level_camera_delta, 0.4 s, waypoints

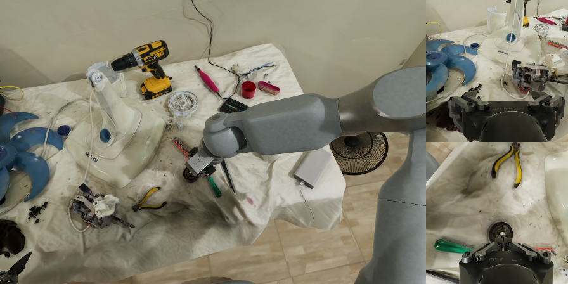R -65 811 369, -32 94 14, -67 -32 67, 4. L -473 681 114, 13 60 79, 99 1 -17, 102. Camera 846, 0 86 51, 100 0 0

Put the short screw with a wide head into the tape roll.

R500509500500500500498
